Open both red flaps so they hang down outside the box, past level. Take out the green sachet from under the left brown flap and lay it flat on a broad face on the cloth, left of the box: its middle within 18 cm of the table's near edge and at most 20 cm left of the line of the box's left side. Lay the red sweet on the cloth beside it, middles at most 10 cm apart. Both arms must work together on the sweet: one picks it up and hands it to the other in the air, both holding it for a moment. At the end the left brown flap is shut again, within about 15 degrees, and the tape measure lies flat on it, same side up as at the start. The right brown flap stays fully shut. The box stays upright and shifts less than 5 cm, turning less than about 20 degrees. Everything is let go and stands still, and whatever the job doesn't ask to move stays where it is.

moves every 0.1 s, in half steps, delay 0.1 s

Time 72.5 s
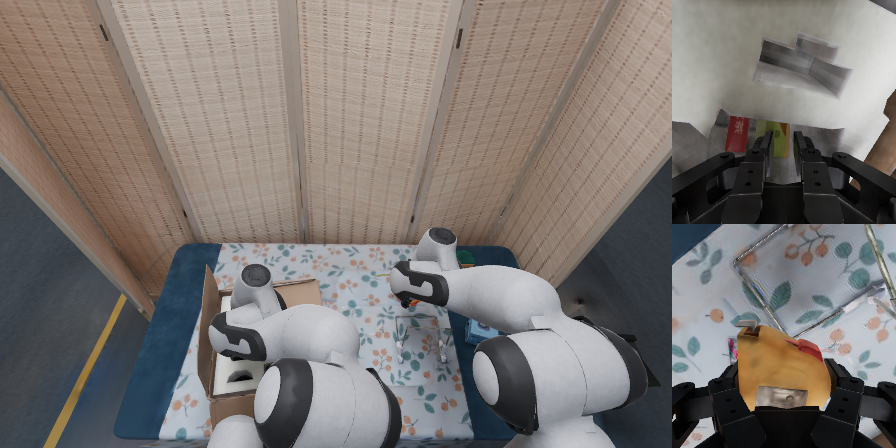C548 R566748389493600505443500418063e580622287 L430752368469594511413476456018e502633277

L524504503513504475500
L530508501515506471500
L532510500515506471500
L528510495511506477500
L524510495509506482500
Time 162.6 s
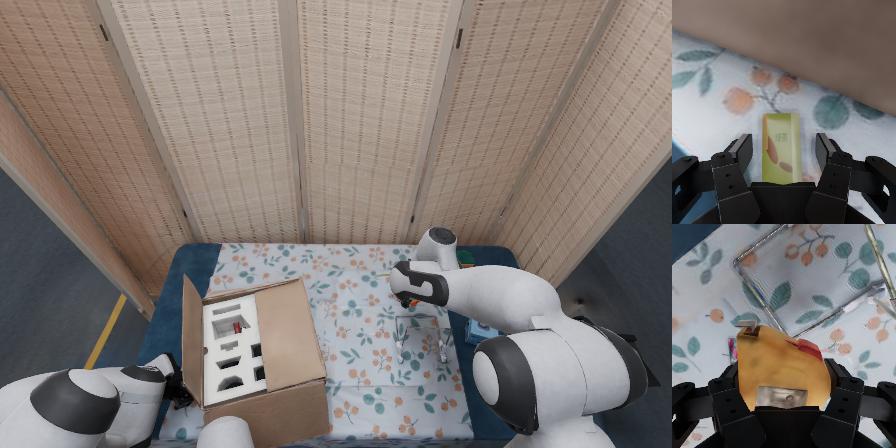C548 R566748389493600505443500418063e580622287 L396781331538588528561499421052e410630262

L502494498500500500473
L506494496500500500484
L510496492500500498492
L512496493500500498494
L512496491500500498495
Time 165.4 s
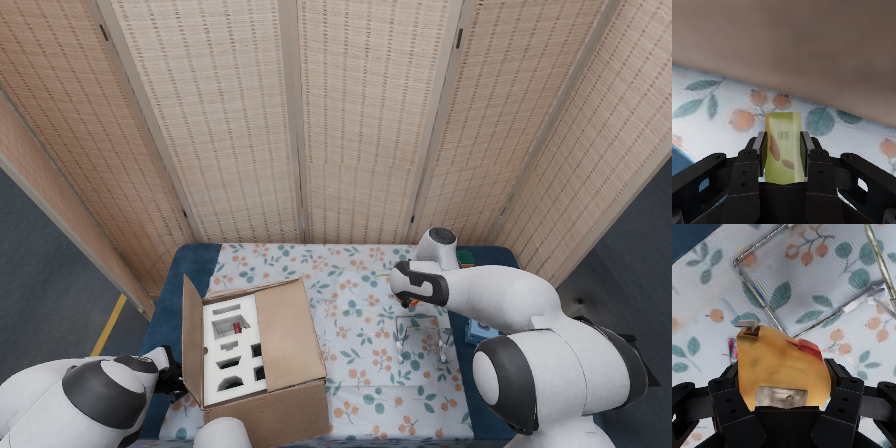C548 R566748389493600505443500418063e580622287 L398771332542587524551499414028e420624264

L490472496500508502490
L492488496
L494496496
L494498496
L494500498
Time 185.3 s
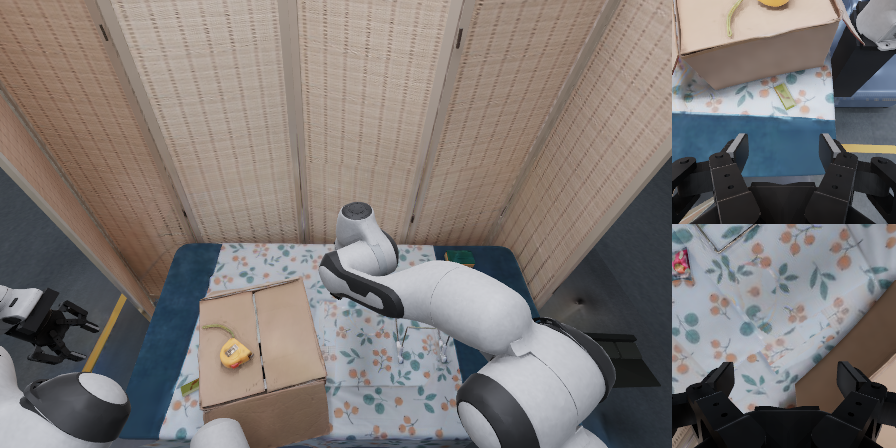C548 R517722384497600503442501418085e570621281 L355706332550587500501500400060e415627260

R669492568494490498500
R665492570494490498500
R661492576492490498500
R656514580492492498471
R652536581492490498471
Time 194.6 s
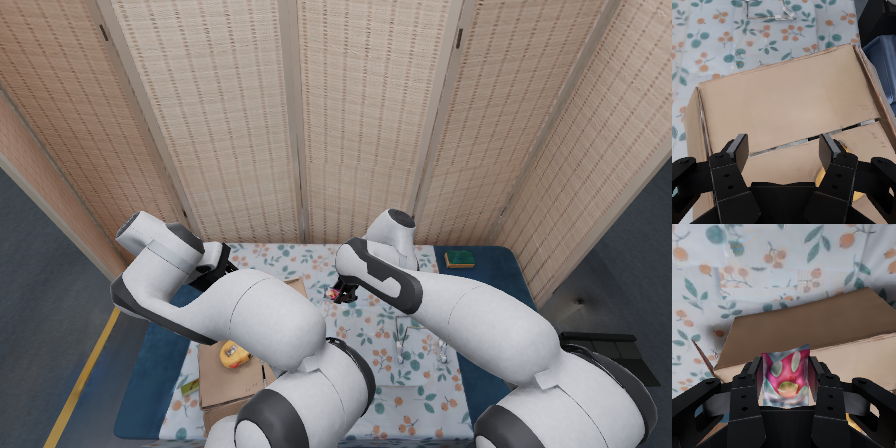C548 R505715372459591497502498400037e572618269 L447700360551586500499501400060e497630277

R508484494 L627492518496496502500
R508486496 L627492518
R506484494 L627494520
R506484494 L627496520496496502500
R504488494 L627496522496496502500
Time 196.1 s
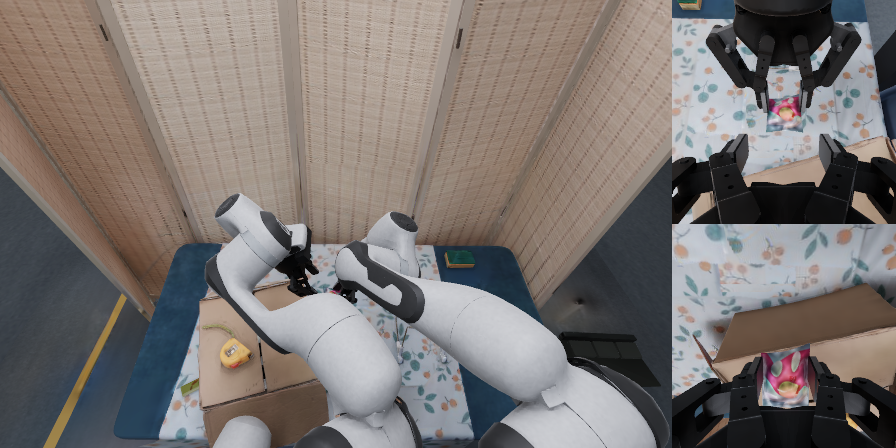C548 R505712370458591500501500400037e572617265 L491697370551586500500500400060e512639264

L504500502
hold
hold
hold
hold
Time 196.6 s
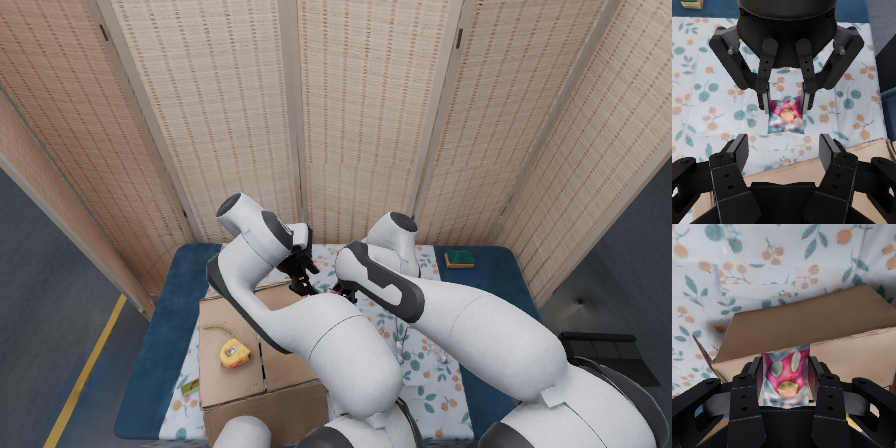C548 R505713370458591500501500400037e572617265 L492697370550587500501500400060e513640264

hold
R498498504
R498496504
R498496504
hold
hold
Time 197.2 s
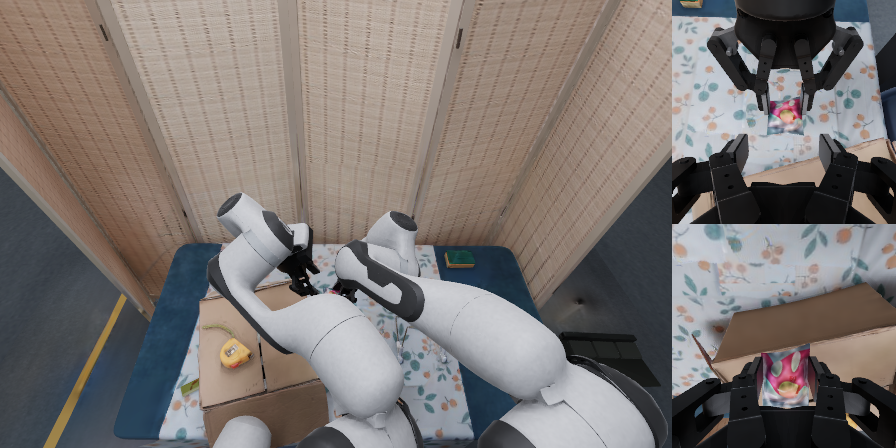C548 R505712370457591499501500400037e572617265 L492697370550587500501500400060e513640264

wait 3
L512520499
L522534499
L528544497
L526546493
L522542491
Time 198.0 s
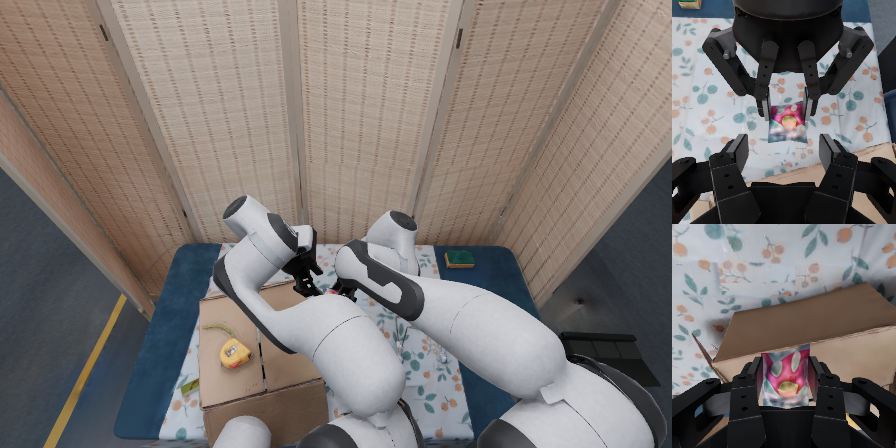C548 R505712371457590499501500400037e572617266 L495701371550586500500500400060e514641264

L519536489
L515528489
L512526491
L512524491
L512524491
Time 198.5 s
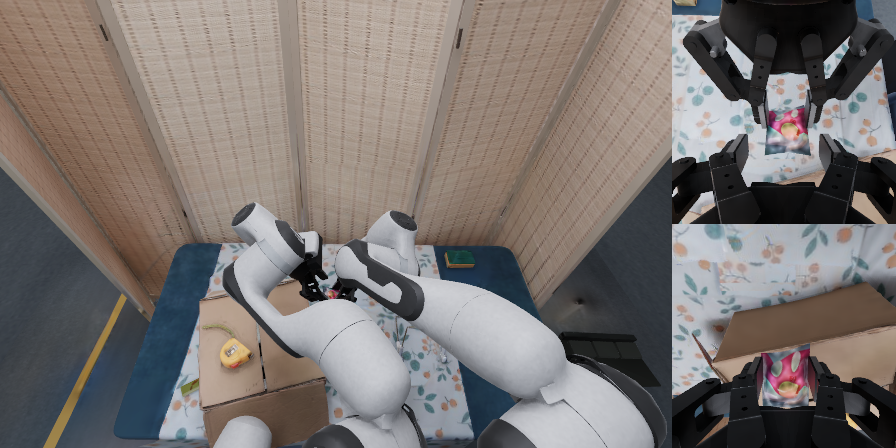C548 R505712371457590499501500400037e572617266 L498706371550587500501499400060e515642263

L512524491
L510522490
L508518490
L504512490
L502508490
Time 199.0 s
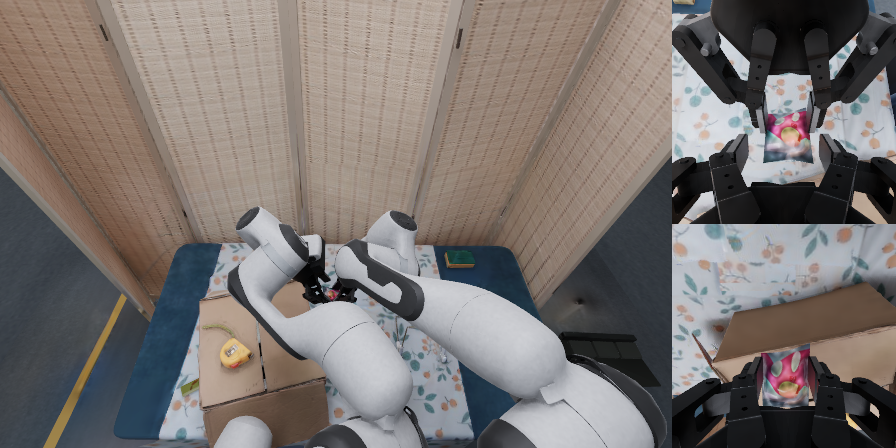C548 R505712371457590499501500400037e572617266 L499709371550586500501499400060e516643263

L502508490
L502506490
L502506490
L502506492
L502502494
hold
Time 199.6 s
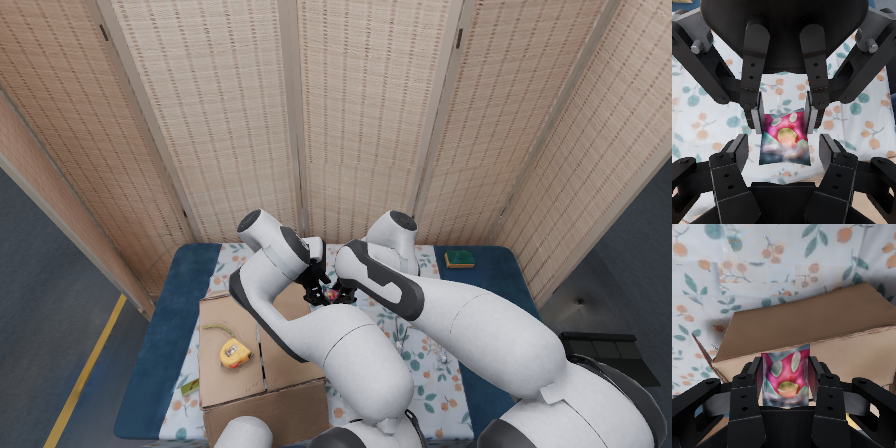C548 R505712371457590499501500400037e572617266 L500710370550587500501499400060e516643262

L498496498
L498496500
hold
hold
hold
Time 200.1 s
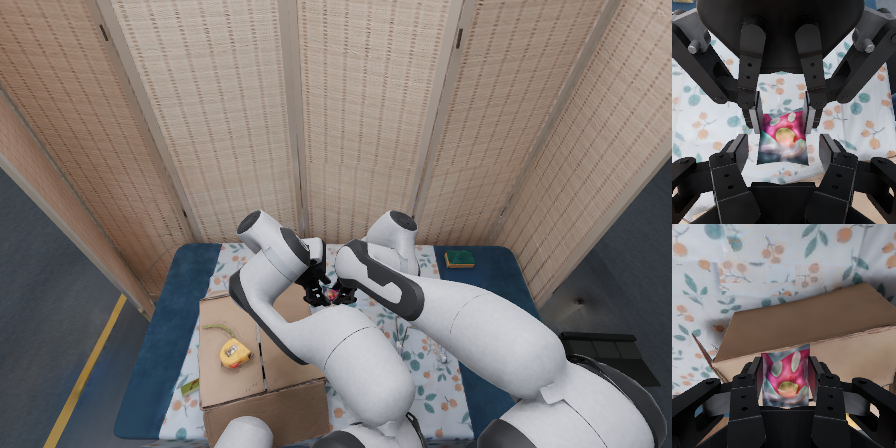C548 R505712371457590499501500400037e572617266 L500710370550587501501500400060e516643261

L500500500500500500474
L500500500500500500474
L500500500500500500478
L500500500500500500488
hold
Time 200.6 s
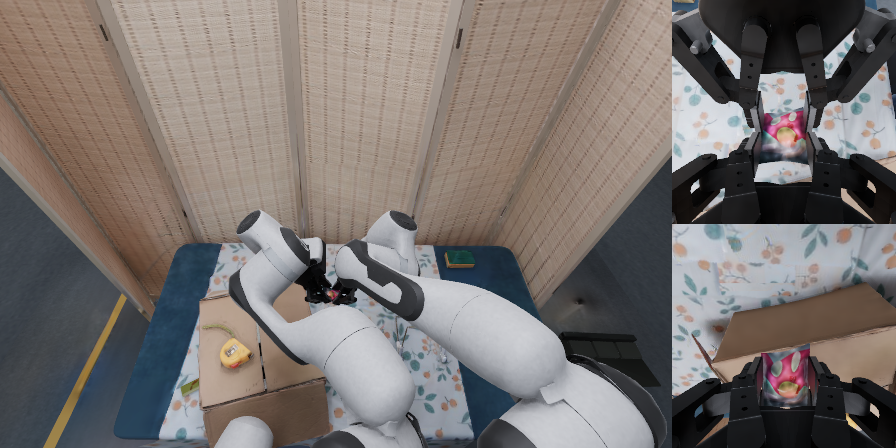C548 R505712370458591499502499400037e572617266 L500710370550587501501500400038e516643261

hold
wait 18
R502500500500500500523
R502500500500500500523
R500500500500500500520
R500500498500500500512
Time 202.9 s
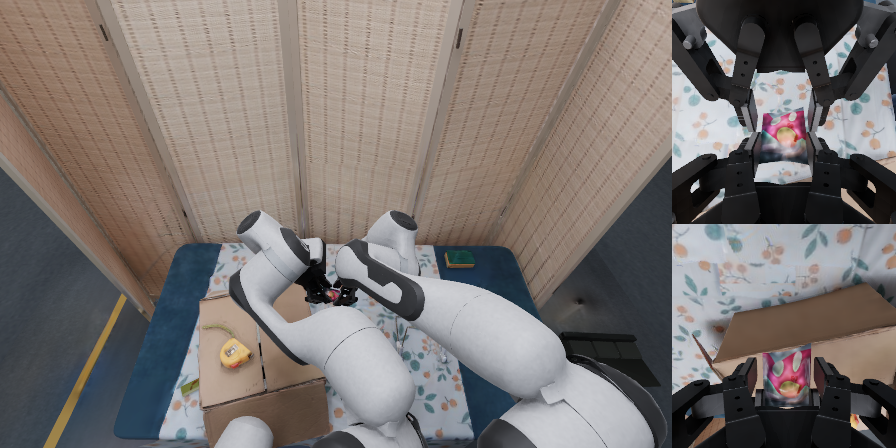C548 R505712371458591499501500400052e572617265 L500710370550587501501500400038e516643261

hold
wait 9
R514468499
R530436497
R562420495 L445494487
R586414494 L387490473
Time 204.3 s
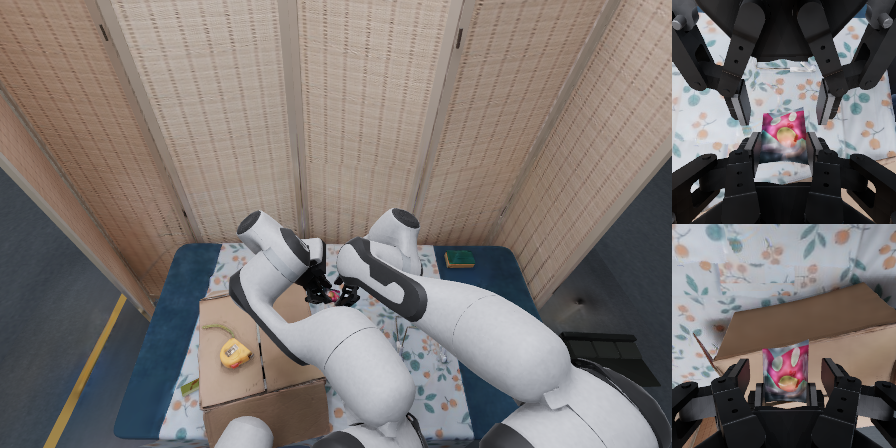C548 R507709370457590499501499400060e572617263 L500710370550587501501500400038e516643261

R609432491 L336488454
R619452488 L313488437
R625468484 L316494421498506494490
R627480480 L326502409498508494490
R625484476502494500500 L337512398498508494490
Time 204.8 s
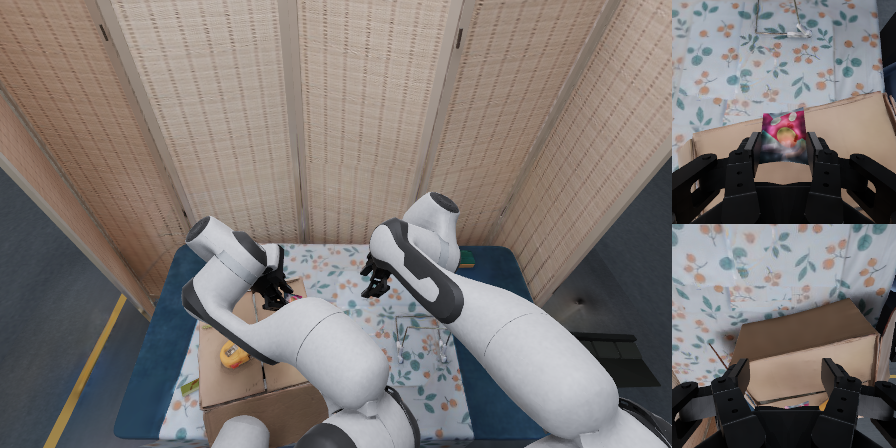C548 R526697369458591500499499400060e574616254 L470708362547588503505501400038e512639267

R623482474502494500500 L345516390498510494490
R587488478502494500500 L349520387498510494490
R551494484502494500500 L349522387498508494490
R521500489502492500500 L349522387498508494490
R506504490502492500500 L345524388498508494490
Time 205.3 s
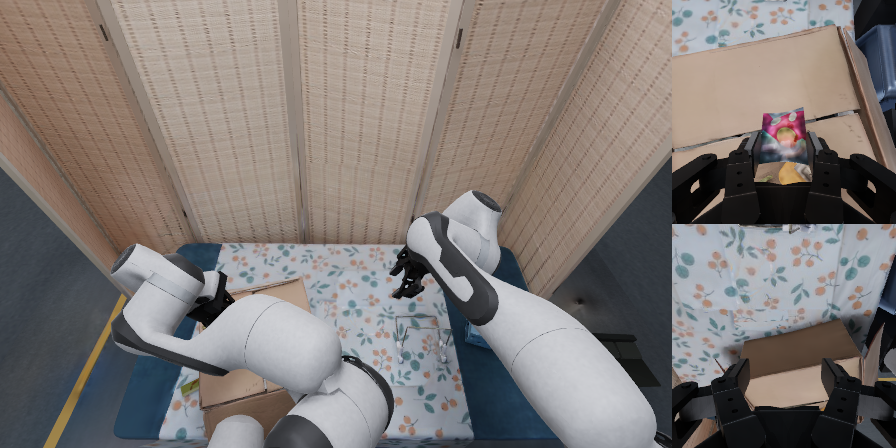C548 R543694367458591500498499400060e576617248 L439710343547588502505500400038e502632272

R504506492502492500500 L343524390500508494490
R504506494502494500500 L339526394500508494490
R504504494 L343542398502508494490
R504500496 L344556404502510496490
R504498498 L368594422503510484490
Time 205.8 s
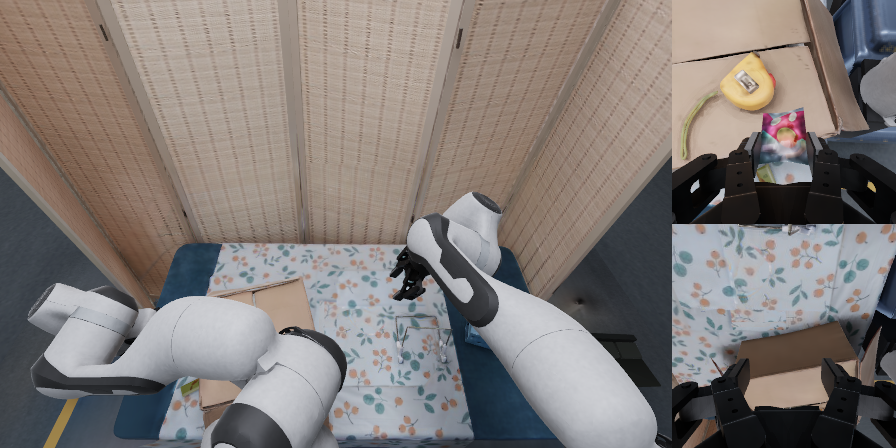C548 R543695366458591499501500400060e576617248 L410714322548588501506499400038e485625278

L391626437503510472490
L430662465506510460490
L461686488508510454490
L484700509510508450490
L497704522508506450490
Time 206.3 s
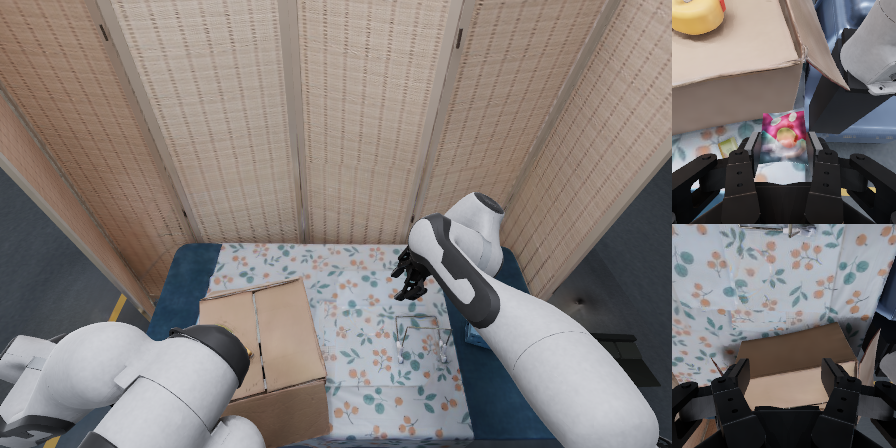C548 R544694366458591500501500400060e576617247 L395738308559581499503496400038e449619272

L501690530508504456490
L500680532508500460490
L498656532507500472490
L495634528505500484490
L491602522502502492490
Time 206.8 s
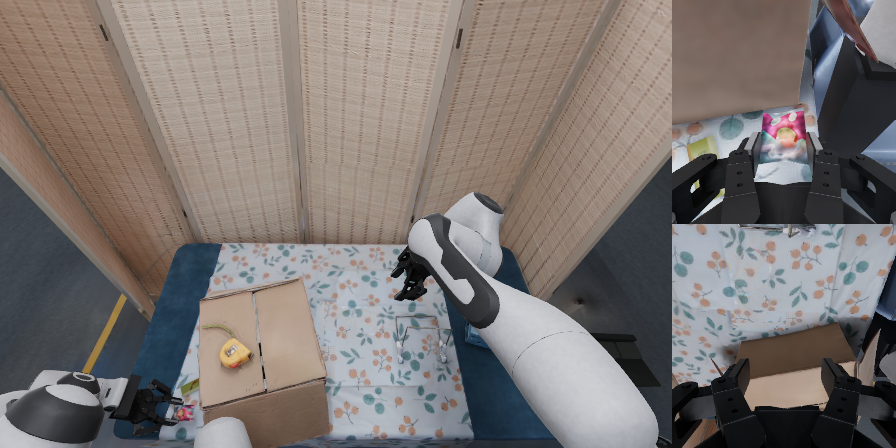C548 R544694366458591500501500400060e576617247 L396767309575566501502499400038e407632256

L491578518
L491552514
L491534512
L494524508498506502490
L494520506498506504490
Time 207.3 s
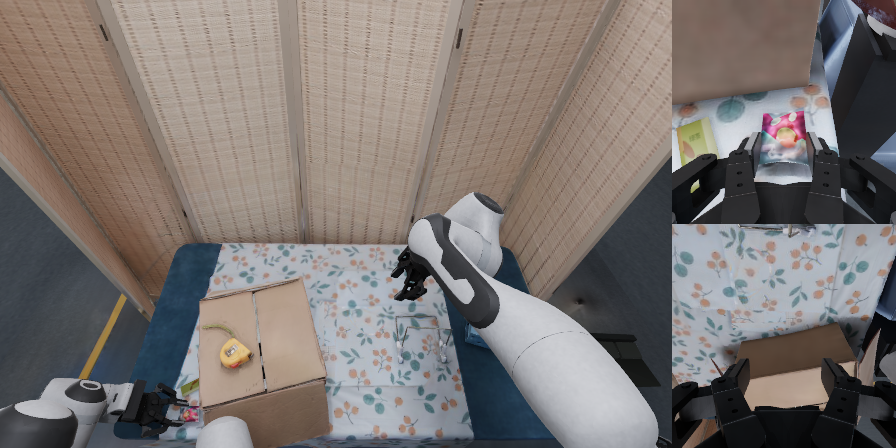C548 R544694366458591500501500400060e576617247 L396777311577563503503501400038e396642255

L496520504
L498520504
L500518504
L500514506
L500510504
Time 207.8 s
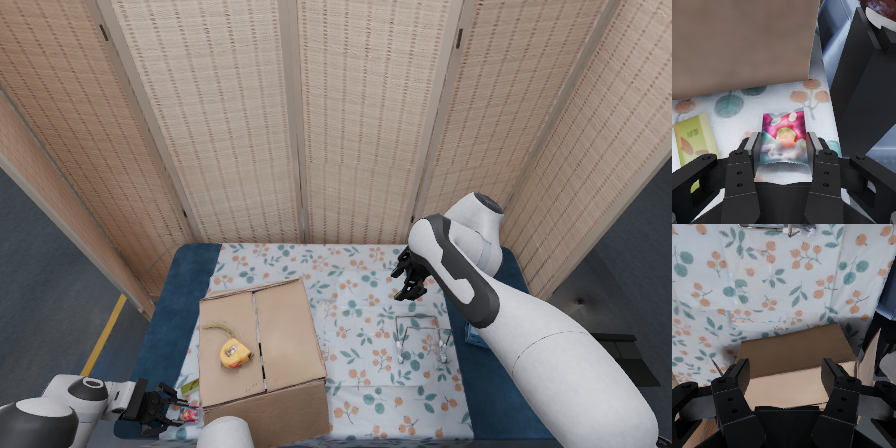C548 R544694366458591500501500400060e576617247 L395779311576565500501500400038e395643255

L498504502
hold
hold
hold
hold
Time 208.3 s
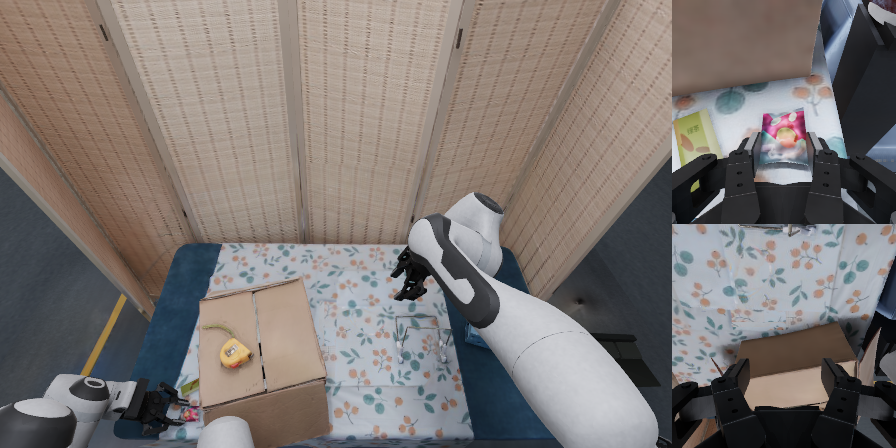C548 R544694366458591500501500400060e576617247 L395780311576565500501500400038e394644256

L502496498
L502496498
L502496498
L502496498
L502496498
L502496498
L502496498
L502496498
L502496498
L502498498
L502498498
L502498498
L504498498
L502498498500500498516
L502498500500500498516
L502498500500500498515
L502498500500500498506
hold
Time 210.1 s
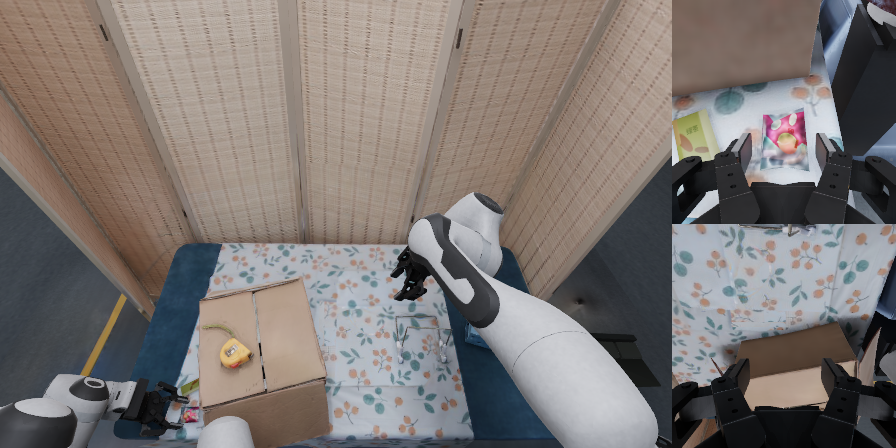C548 R544694366458591499501500400060e576617247 L395780311576565500501499400054e395643256

hold
hold
hold
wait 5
L490478502
L480456503
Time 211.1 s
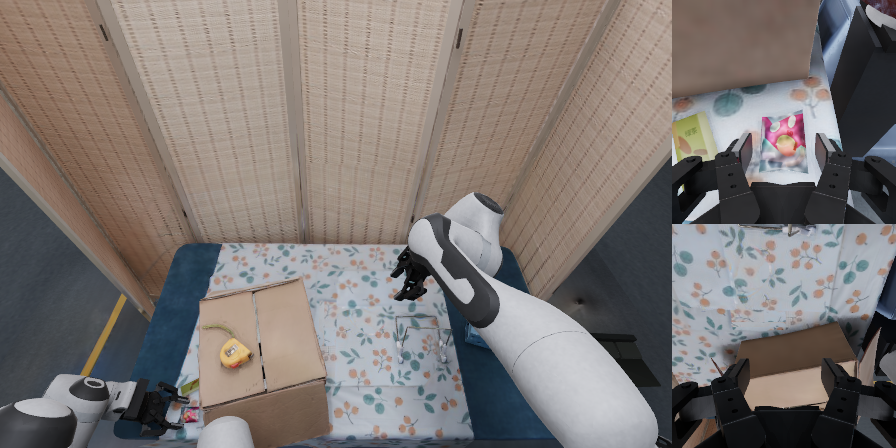C548 R544694366458591499501500400060e576617247 L395779311577564500500499400053e395643255

L470428503
L462404502
L460386502
L460374502
L462370502
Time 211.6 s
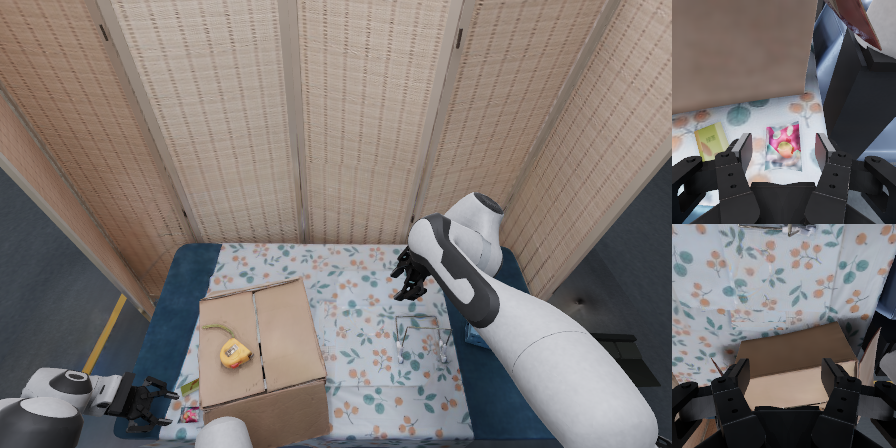C548 R544694366458591499501500400060e576617247 L391766311578563500501498400053e400638255

L462368502
L474406501506500504500
L484446501506500502500
L494478502506500502500
L502494502506500498500
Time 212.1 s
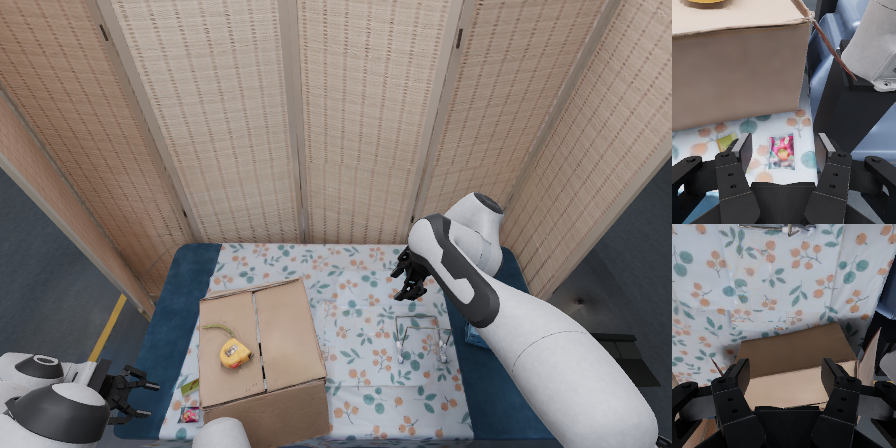C548 R544694366458591499501500400060e576617247 L385747311576565499501497400053e410630257

L502500504506500498500
L502500504506500498500
L502502502506500498500
hold
hold
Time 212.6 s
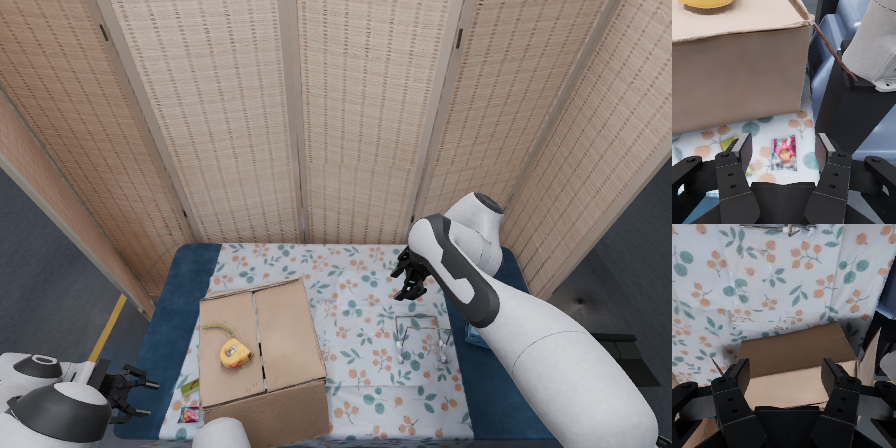C548 R544694366458591500501500400060e576617247 L385747311576564500501499400053e411629257

hold
hold
hold
hold
hold
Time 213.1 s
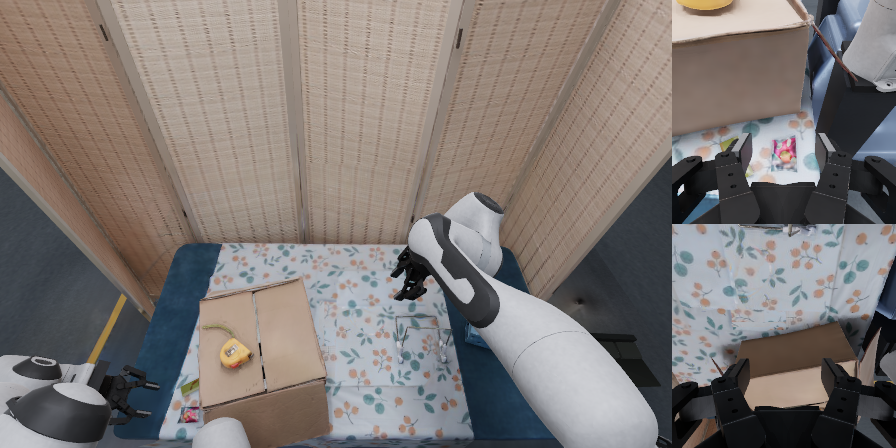C548 R544694366458591500501500400060e576617247 L385747311577564501501500400053e411629257

hold
hold
hold
hold
hold
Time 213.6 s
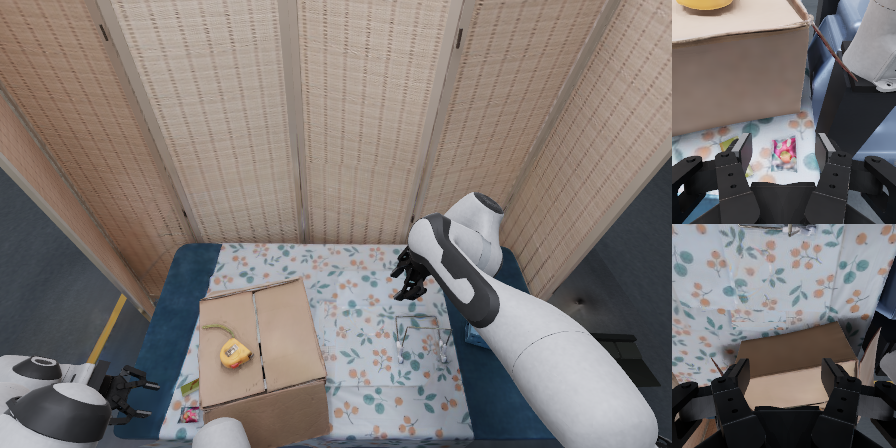C548 R544694366458591500501500400060e576617248 L385747311577564501501500400053e411629257

hold
hold
hold
hold
hold
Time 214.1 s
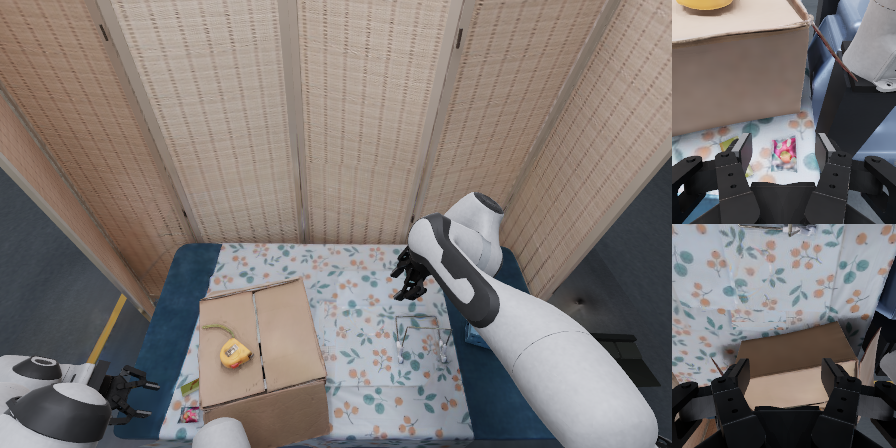C548 R544694366458591500501500400060e576617248 L385747311577564501501500400053e411629257

done
